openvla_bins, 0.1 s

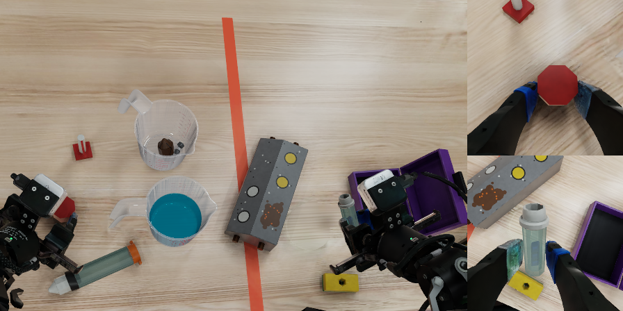R 165 91 820, -38 -23 89, 88 -39 28, 19. L -250 81 853, 28 -30 91, 83 55 -7, 32. Camera 865, 18 -38 -91

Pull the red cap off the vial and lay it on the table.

128 128 128 128 128 128 0 128 128 128 128 128 128 0
